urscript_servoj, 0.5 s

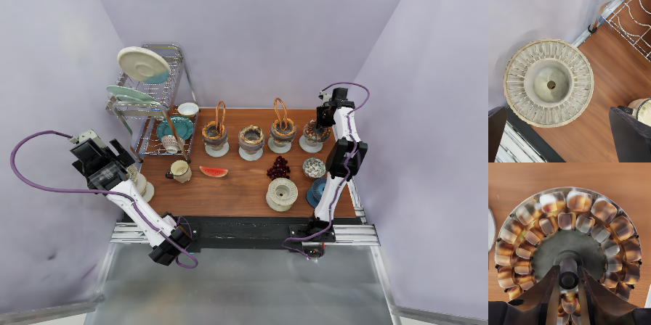R joints -11 125 118 -52 -9 -15, 513 -385 155, 53 6 -85, 11 -99 0, 15. L joints 47 52 74 -57 2 1, 170 478 321, 58 58 -58, 70 -71 0, 86. Camera -182 5 961, 50 0 -86, 1 -100 1
servoj([-0.1859, 2.1736, 2.0576, -0.9064, -0.1580, -0.2576]) # right
rq_move(209) # right
servoj([0.8134, 0.9109, 1.2979, -1.0035, 0.0309, 0.0242]) # left
rq_move(0) # left

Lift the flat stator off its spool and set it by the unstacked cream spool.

servoj([-0.1855, 2.1654, 2.1206, -0.9223, -0.1578, -0.2580]) # right
rq_move(255) # right
